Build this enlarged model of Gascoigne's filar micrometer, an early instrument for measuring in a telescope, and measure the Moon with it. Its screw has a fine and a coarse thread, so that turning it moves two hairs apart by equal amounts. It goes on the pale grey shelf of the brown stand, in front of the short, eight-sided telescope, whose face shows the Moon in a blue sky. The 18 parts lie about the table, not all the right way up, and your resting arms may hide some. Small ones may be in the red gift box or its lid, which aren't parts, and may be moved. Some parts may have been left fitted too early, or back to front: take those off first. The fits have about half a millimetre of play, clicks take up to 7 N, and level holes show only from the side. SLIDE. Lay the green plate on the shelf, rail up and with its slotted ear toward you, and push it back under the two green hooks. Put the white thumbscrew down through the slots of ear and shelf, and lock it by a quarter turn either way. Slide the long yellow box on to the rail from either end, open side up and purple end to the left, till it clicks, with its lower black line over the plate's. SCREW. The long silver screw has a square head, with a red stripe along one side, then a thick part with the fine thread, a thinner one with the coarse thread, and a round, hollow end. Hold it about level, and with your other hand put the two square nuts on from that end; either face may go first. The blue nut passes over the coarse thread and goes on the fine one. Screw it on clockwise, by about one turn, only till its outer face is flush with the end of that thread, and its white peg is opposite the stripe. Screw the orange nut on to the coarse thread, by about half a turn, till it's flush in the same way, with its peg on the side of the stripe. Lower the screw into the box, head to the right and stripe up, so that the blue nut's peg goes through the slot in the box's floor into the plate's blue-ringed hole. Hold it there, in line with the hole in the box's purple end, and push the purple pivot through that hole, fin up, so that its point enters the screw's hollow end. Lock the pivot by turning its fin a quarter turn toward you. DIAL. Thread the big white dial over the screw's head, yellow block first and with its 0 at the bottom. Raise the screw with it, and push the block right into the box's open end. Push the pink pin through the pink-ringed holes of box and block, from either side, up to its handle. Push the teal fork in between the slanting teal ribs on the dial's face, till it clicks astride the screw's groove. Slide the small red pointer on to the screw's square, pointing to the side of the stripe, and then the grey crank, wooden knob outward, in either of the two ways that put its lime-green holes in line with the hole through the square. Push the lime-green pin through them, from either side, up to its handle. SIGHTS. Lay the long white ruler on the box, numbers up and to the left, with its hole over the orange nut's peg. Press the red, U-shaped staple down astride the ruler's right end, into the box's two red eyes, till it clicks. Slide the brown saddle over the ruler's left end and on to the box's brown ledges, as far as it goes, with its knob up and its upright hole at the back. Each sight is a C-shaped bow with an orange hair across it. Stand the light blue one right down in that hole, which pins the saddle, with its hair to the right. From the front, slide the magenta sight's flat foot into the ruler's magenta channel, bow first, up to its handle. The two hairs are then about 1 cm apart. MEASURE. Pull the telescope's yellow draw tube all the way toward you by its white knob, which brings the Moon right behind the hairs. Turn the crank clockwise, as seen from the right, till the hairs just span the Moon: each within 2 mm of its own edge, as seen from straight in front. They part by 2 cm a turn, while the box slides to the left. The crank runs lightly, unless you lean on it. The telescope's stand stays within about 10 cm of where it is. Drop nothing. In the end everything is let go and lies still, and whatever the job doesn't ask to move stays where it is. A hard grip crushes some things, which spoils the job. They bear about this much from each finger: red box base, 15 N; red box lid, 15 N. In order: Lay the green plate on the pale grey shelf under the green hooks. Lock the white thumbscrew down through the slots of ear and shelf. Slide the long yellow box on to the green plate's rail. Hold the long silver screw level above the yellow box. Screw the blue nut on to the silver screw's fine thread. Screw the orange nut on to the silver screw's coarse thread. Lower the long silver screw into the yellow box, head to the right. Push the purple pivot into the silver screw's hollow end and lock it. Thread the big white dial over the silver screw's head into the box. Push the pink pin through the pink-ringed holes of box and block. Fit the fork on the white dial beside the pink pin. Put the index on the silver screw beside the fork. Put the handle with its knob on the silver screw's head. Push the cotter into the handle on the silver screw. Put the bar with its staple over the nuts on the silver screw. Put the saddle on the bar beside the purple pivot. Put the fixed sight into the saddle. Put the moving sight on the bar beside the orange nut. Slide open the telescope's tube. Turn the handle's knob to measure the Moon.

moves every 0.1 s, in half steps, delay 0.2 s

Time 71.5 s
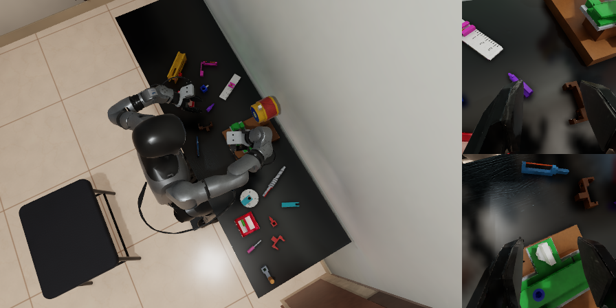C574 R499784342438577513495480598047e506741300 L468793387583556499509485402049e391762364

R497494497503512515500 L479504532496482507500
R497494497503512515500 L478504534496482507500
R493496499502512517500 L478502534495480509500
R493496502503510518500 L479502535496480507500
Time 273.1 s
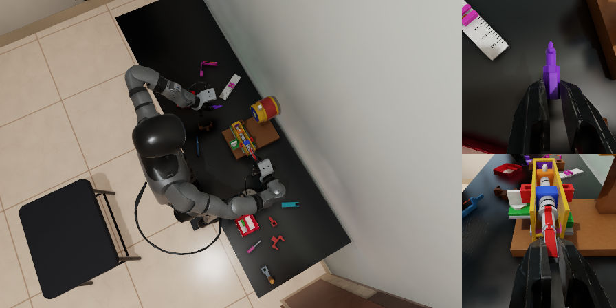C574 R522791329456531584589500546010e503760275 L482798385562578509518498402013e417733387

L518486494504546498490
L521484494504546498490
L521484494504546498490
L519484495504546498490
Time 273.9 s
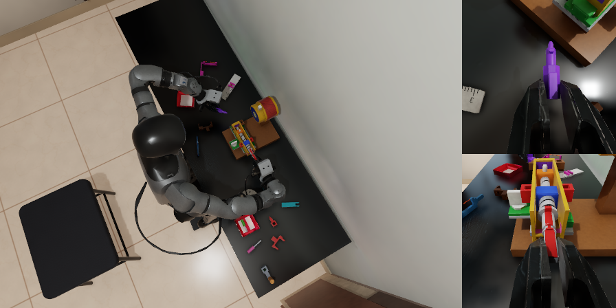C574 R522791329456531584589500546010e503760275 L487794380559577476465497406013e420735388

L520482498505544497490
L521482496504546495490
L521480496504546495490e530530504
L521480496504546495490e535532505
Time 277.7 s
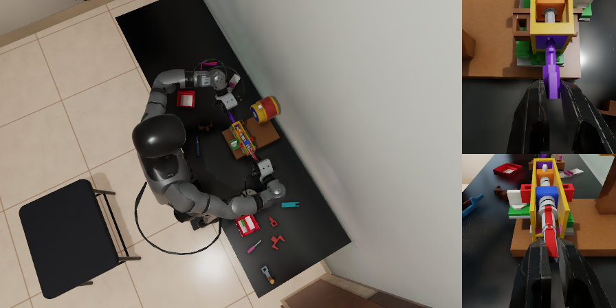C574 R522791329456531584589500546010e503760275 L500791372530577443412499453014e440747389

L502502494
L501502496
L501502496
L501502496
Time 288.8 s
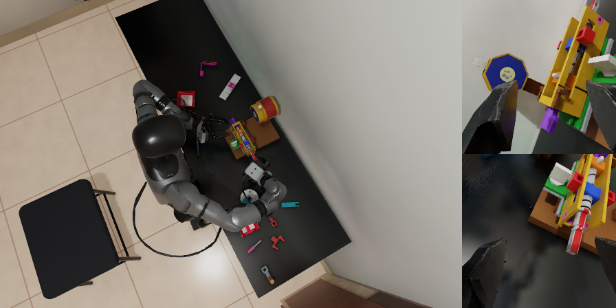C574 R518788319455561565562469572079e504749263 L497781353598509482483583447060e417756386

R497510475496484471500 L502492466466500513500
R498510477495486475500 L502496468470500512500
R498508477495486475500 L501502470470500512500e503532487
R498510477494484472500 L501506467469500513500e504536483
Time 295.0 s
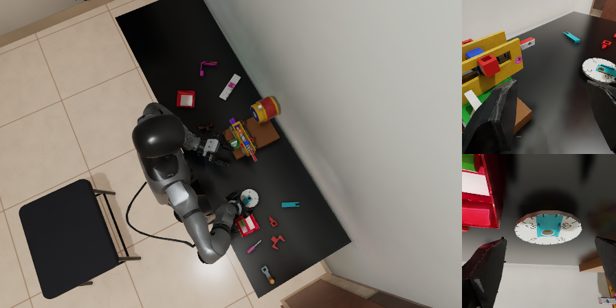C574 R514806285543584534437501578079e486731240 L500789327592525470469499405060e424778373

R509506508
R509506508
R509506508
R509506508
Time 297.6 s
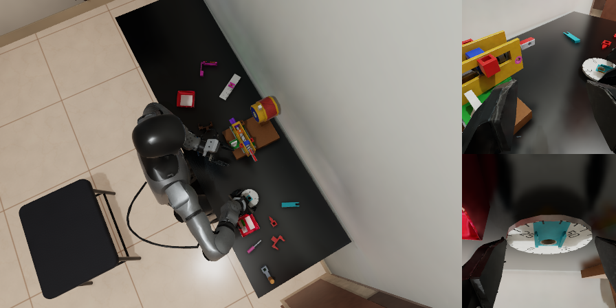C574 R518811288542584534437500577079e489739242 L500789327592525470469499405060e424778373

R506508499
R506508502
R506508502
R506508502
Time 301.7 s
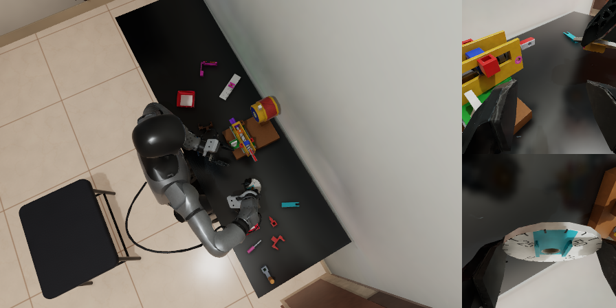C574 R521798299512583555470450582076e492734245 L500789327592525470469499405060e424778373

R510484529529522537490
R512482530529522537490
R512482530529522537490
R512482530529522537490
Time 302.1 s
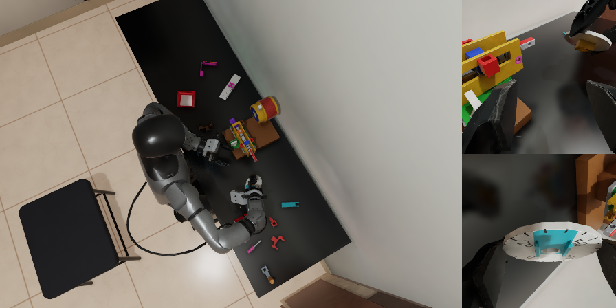C574 R522797303502575566493435575076e495738247 L500789327592525470469499405060e424778373

R512480530529522537490e512536517
R513478531531522535490e510538519
R516474531532522537490
R520472529531522535490
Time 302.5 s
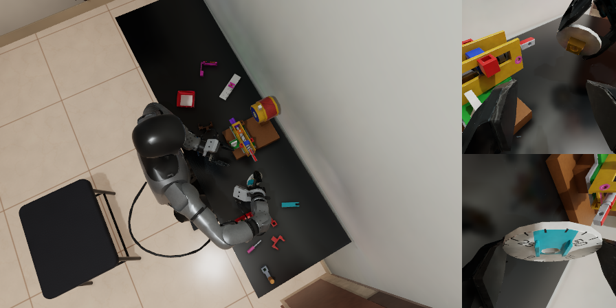C574 R523797307495565576517426565076e497744250 L500789327592525470469499405060e424778373

R517476530531522535490
R517476527529520531490
R514478521522516523490
R515480517519514521490
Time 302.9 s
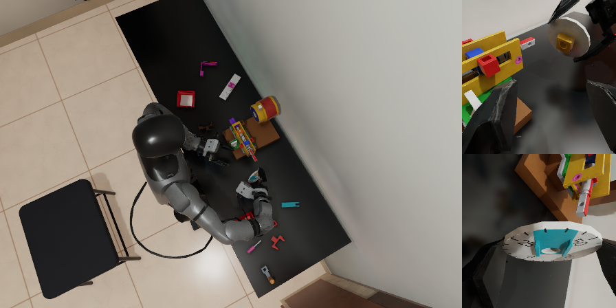C574 R524795312492552585541424550076e499750254 L500789327592525470469499405060e424778373

R513478519522514521490
R514480521524514522490
R513480519517512514490
R510488516511508509490
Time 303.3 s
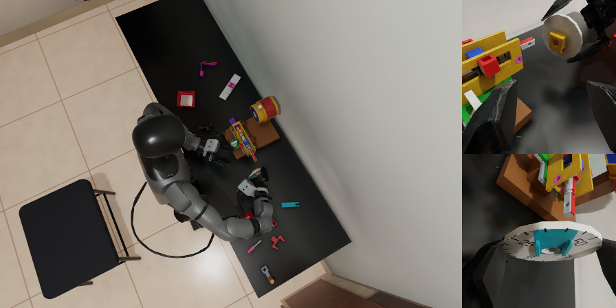C574 R525794315492542591555426539076e499753256 L500789327592525470469499405060e424778373

R510490513506506505490
R510490513507506504490
R509490515507504504490
R507490516507504504490
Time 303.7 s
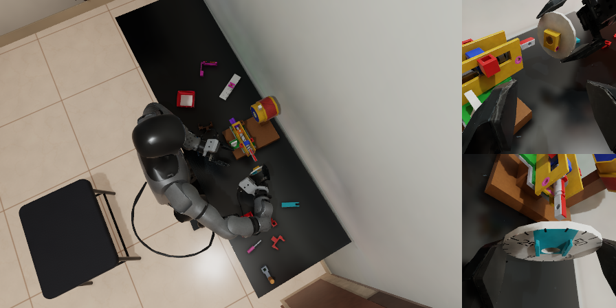C574 R526794317493537592560428534076e499755258 L500789327592525470469499405060e424778373

R509490515506504502490
R510488513506504502490
R507488516507504504490
R507486516509504502490
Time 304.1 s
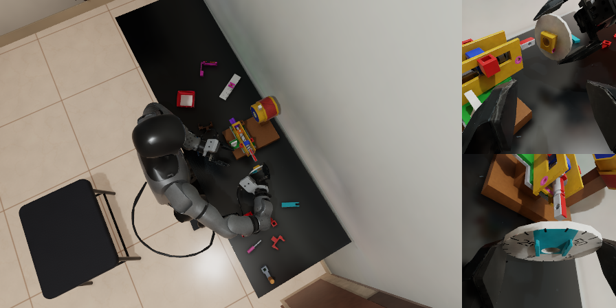C574 R526795318494537593562429532076e499756258 L500789327592525470469499405060e424778373

R510488516507504501490
R509486518509504502490
R509486518507504504490
R511486512506504502490
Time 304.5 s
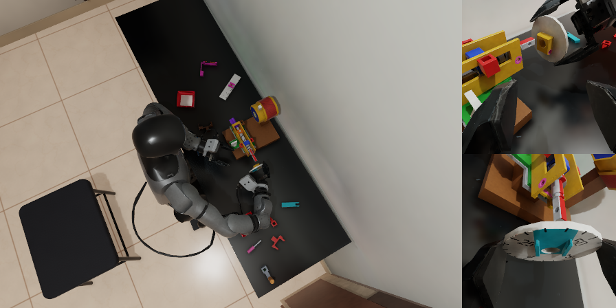C574 R526795320494535593564429531076e499757259 L500789327592525470469499405060e424778373

R508488509
R506486508506502499490
R508486506506502499490
R508486506506502499490
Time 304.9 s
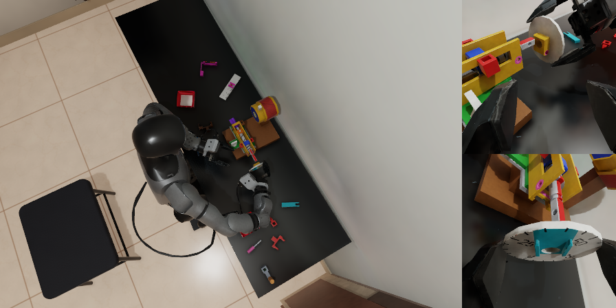C574 R526795321494534594565430530076e499757260 L500789327592525470469499405060e424778373

R508486506506502499490
R503488505
R503492503
R502494501
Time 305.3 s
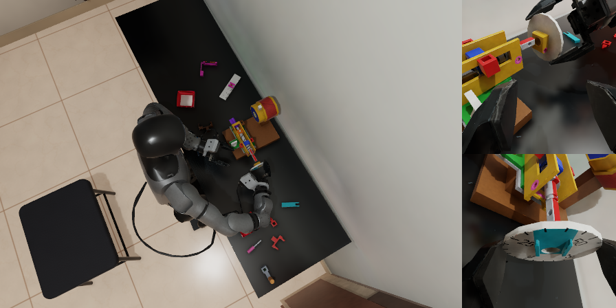C574 R527794321495533594565430529076e500757260 L500789327592525470469499405060e424778373

R502496501
hold
hold
hold
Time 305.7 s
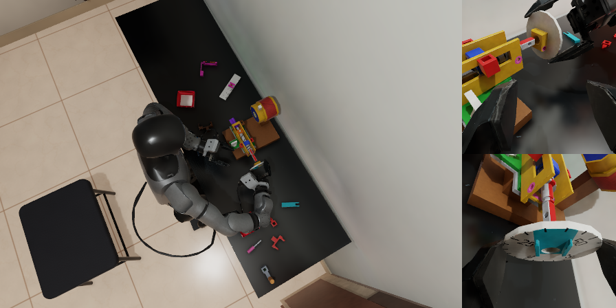C574 R527793322494532595565429528076e500757260 L500789327592525470469499405060e424778373

hold
R502500501498500496490
R500500503499500494490
R497502503498498493490
R496502505
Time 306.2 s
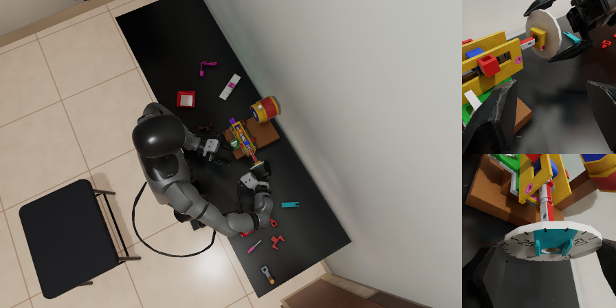C574 R527793322495532595564428528076e500757260 L500789327592525470469499405060e424778373

R497502503
hold
R499500502
R499500502
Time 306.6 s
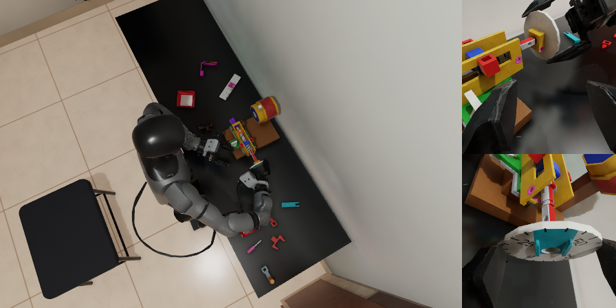C574 R526793323495532594563428528076e500757260 L500789327592525470469499405060e424778373

R497500503
R497500503
R498500506
R496500507
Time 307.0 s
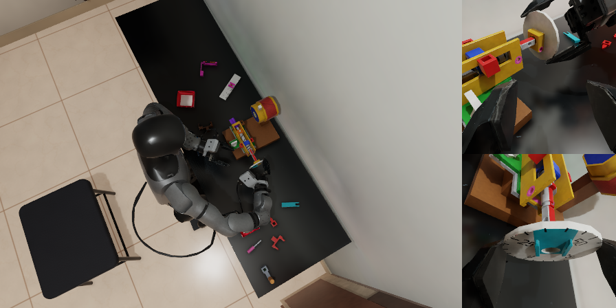C574 R526793323495533594563427528076e500757260 L500789327592525470469499405060e424778373

R496500507
R496500505
hold
hold
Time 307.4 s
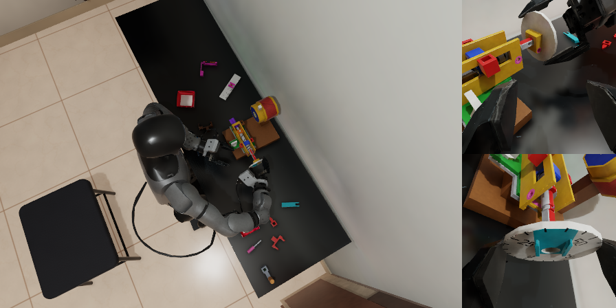C574 R526793324495533594563427528076e500756259 L500789327592525470469499405060e424778373

hold
hold
R496500505
R494500511
R494500511
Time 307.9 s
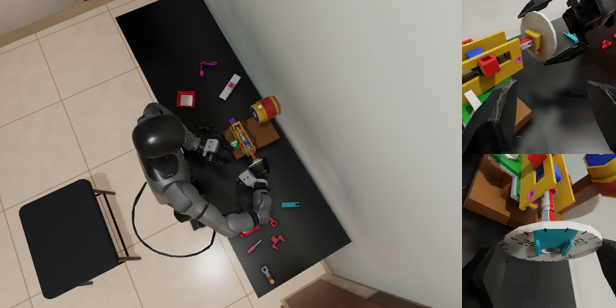C574 R526793325495533594563427528076e500756259 L500789327592525470469499405060e424778373

R494500511
R494498511
R494498511497498500490
R496498507
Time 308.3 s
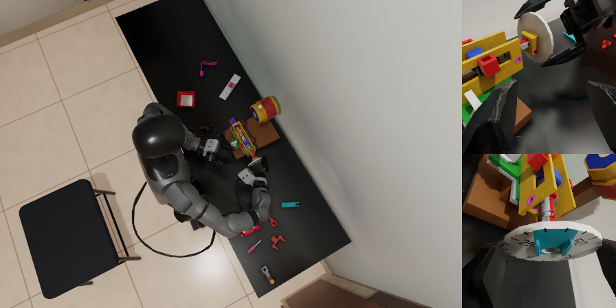C574 R525793326495533594563427528076e500756259 L500789327592525470469499405060e424778373

R494498508
R494498508
R494496511
R495498509
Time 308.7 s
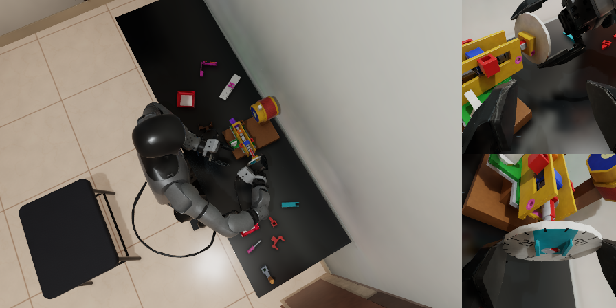C574 R524793327495534594562428530076e500755259 L500789327592525470469499405060e424778373

R495496509498500499490
R495494509
R494494511497498500490
R494494511497498500490
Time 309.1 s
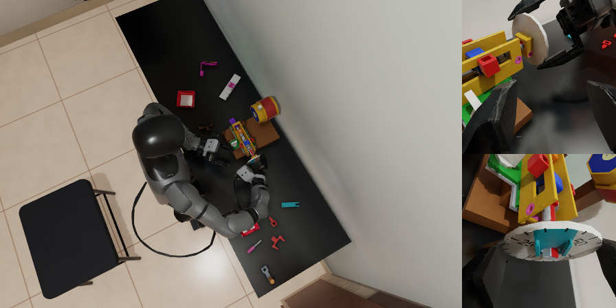C574 R524792329495535594562428530076e500755259 L500789327592525470469499405060e424778373

R494492511
R494492511497500500490
R495492509
R498492506
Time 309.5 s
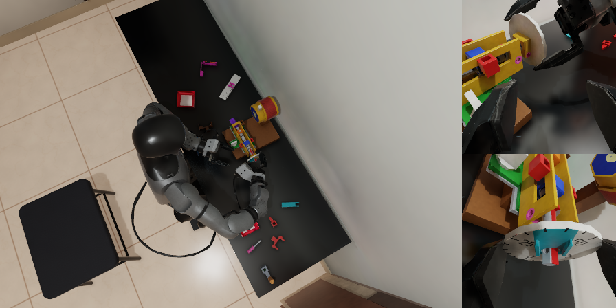C574 R523792330495538592562428533076e500754258 L500789327592525470469499405060e424778373

R498492506
R499494504
R499494504
R499494504
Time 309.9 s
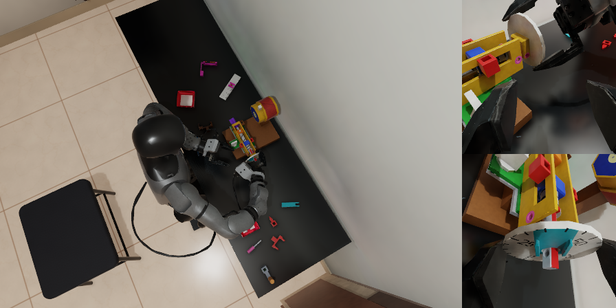C574 R523792330495539592562429534076e500753258 L500789327592525470469499405060e424778373

R499496504
R499496502
hold
hold
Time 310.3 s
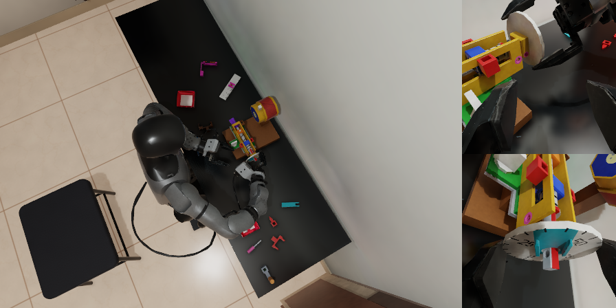C574 R523792330495538592562429533076e500753258 L500789327592525470469499405060e424778373

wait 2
R499498502
R497496503503502500490
R497498503
hold
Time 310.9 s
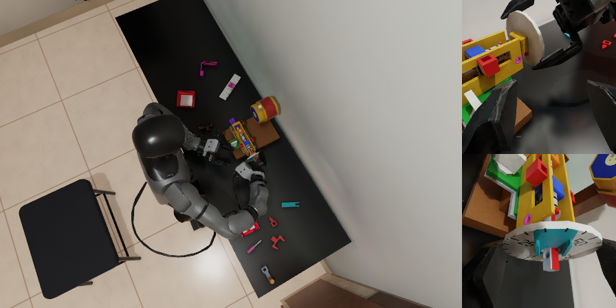C574 R522791331494537593562429533076e500753258 L500789327592525470469499405060e424778373

R503504497
R503504497
R503504497
R503504497
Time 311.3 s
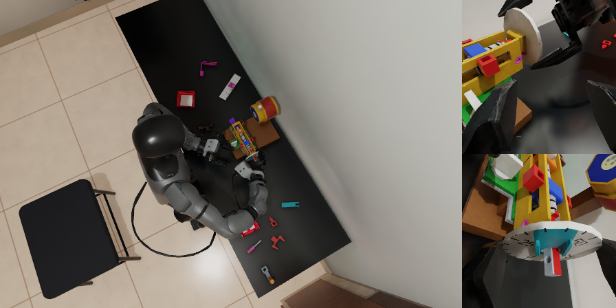C574 R522790331495536593562428531076e500753258 L500789327592525470469499405060e424778373

R501504498
R501504498
hold
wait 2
R500500500
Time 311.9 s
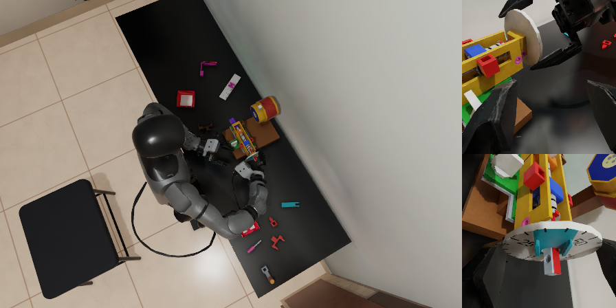C574 R522791331495537593562428532076e500753258 L500789327592525470469499405060e424778373

R499502502
hold
R497502503
R496500505
R496500505
R496500505
R496498505
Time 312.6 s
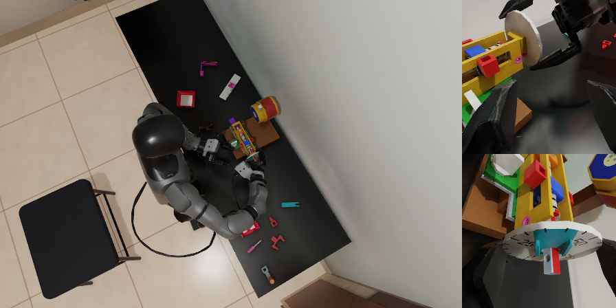C574 R522791331496537593562428532076e500753258 L500789327592525470469499405060e424778373

R494498508
R492498509
R495500506
R496500505
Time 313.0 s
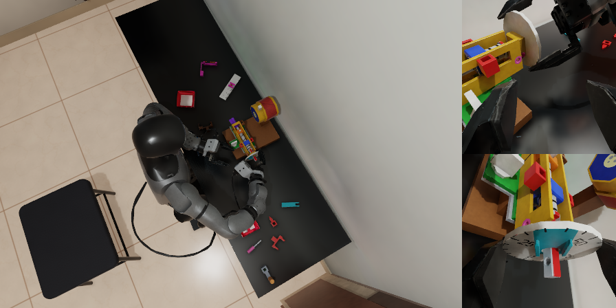C574 R522791332496537593562428531076e500753258 L500789327592525470469499405060e424778373

hold
hold
R496500505
R495500509499496502490
R495498509
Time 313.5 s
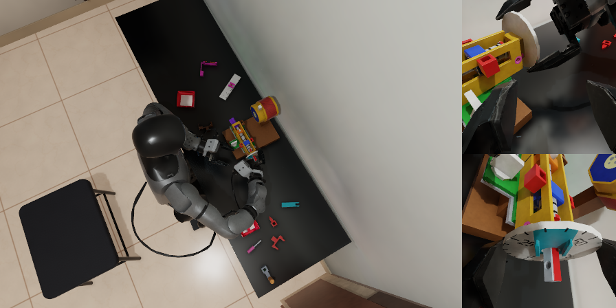C574 R521791332496537593562428531076e500753258 L500789327592525470469499405060e424778373

R495498509
R496498507
R495498509
R495498506
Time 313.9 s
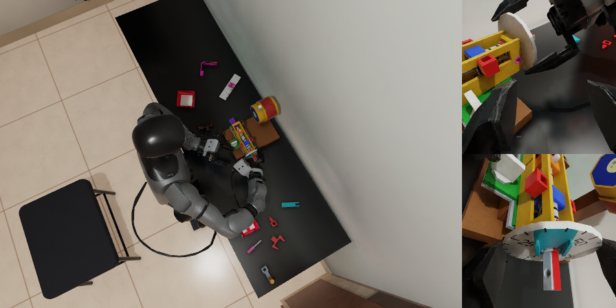C574 R521791334494538593562428533076e501753259 L500789327592525470469499405060e424778373

R496498505
hold
hold
hold
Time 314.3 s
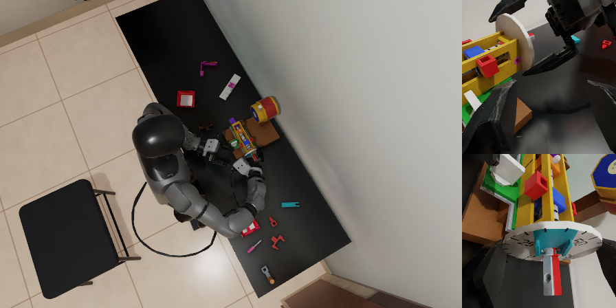C574 R520791334494538592562429533076e501753259 L500789327592525470469499405060e424778373

R500500500
R501500496500502500490
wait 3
R503502497
hold
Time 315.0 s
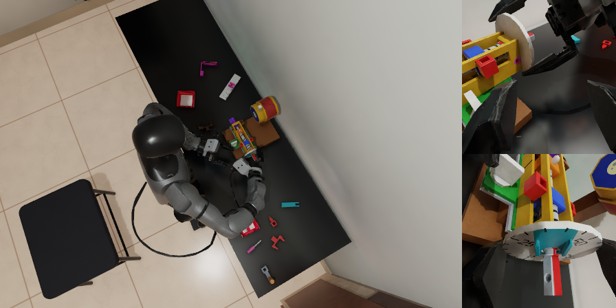C574 R520791334495537593562429532076e501753258 L500789327592525470469499405060e424778373

hold
R501502498498500499514
R501502498498500499505
hold
hold
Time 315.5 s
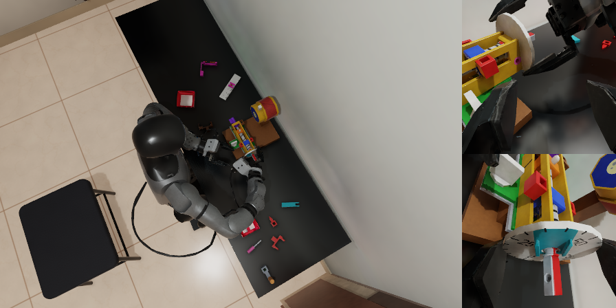C574 R520791334495537593562429532077e501753258 L500789327592525470469499405060e424778373

hold
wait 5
R496496499 L497494510502506501500
R493492496 L492490519502514501500
R491490495 L490482525502520501500
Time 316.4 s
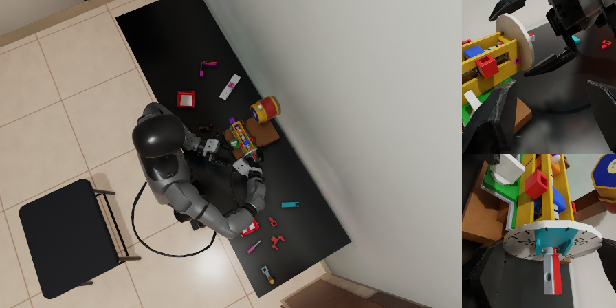C574 R520791334495538592562428533079e501753258 L500789327592526470469500405060e424777374

R490490497 L489476522497520500500
R493490499 L493478518497516500500
R494488495 L492484519498516499500
R493486489 L492488522498518499500
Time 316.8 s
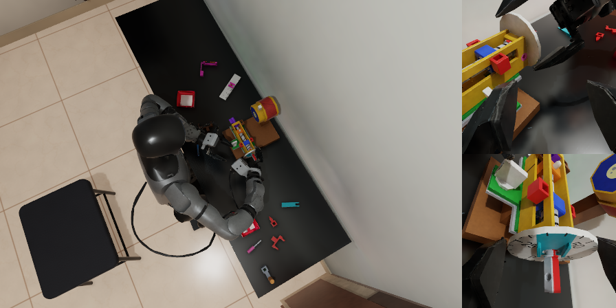C574 R519790333495539592561428534079e500751256 L498788331588528461459501409060e421770379

R494484485 L492492532500520500500
R493484487 L492494532500520500500
R498488480503504503500 L493498531500518500500
R503492474503504503500 L493502528500516500500
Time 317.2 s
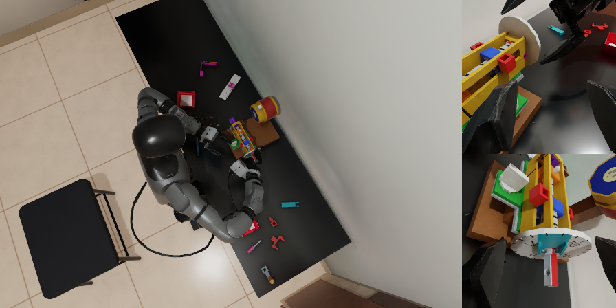C574 R518788331495539592561428534079e499749254 L496787335582529451448500414060e419764383

R507492469503504503500 L494506529502514501500
R508492471505504504500 L493508531502514501500
R511494468503506505500 L495508532503514500500
R509494479502504504500 L497506526501510498500
